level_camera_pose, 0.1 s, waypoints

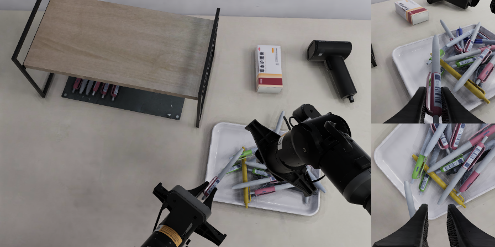R 160 725 205, -15 98 14, 65 20 -73, 19. L 45 781 160, 56 43 71, 78 1 -62, 14. Camera 877, 0 93 37, 100 0 0
R540681301485598514565520427019 L511695290556543571578501438014

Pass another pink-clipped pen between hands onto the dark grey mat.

R545686299491599511555514418020 L493696296542546578588500453000
